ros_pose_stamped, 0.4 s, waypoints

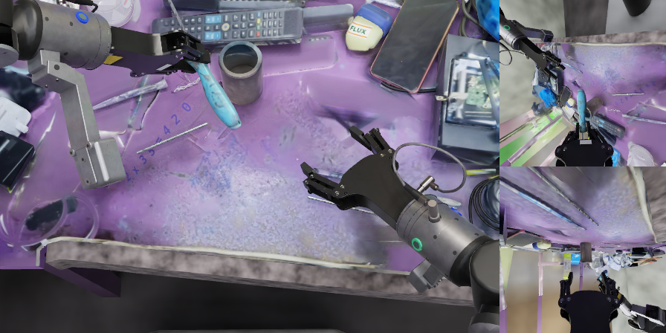R 393 -104 134, 69 52 -50, -60 80 0, 69. L 496 66 176, 22 -67 -71, -2 72 -69, 18. Camera 151 9 851, 30 -1 -95, -1 -100 1
right_pose: {position: {x: 0.3932, y: -0.1037, z: 0.1335}, orientation: {x: -0.272, y: 0.822, z: 0.160, w: 0.475}}
right_gripper: {position: 0.0690}
left_pose: {position: {x: 0.4962, y: 0.0661, z: 0.1765}, orientation: {x: -0.049, y: 0.923, z: -0.368, w: 0.097}}
left_gripper: {position: 0.0178}

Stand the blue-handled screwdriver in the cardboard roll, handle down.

right_pose: {position: {x: 0.3931, y: -0.1038, z: 0.1334}, orientation: {x: -0.272, y: 0.822, z: 0.160, w: 0.475}}
right_gripper: {position: 0.0704}
left_pose: {position: {x: 0.5219, y: 0.0436, z: 0.2028}, orientation: {x: 0.139, y: 0.897, z: -0.366, w: 0.204}}
left_gripper: {position: 0.0000}
